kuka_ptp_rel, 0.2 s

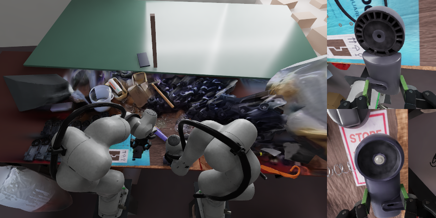R joints -6 4 51 -168 -17 170 153, 213 -60 31, 0 0 -100, -100 0 0, 57. L joints -4 -8 -29 -155 0 122 -32, 241 170 113, -34 29 -89, -4 -95 -30, 56. Camera -175 -25 1260, 55 3 -83, 4 -100 -1

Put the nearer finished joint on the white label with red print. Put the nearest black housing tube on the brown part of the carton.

R: PTP_REL {A1 0.08, A2 -0.20, A3 -0.13, A4 -0.13, A5 -0.19, A6 -0.01, A7 0.13}
R: GRIP(16.3)
L: PTP_REL {A1 0.04, A2 0.00, A3 -0.07, A4 0.01, A5 -0.01, A6 -0.01, A7 0.00}
L: GRIP(15.2)
